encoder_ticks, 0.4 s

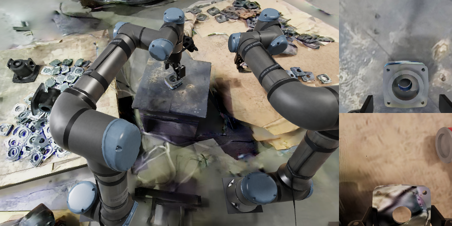R joints -86 -109 -86 -76 90 6, 621 -435 199, -1 0 -100, -5 -100 0, 76. L joints -113 -110 -73 -86 90 32, 534 -34 269, 0 0 -100, -82 -57 0, 87. Camera -102 12 1011, 49 -2 -87, -5 -100 0
1067,810,1069,1189,3073,2120,76,762,791,1213,1064,3073,2408,87

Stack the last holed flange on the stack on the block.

1068,814,1069,1188,3073,2121,53,762,791,1213,1064,3073,2408,88
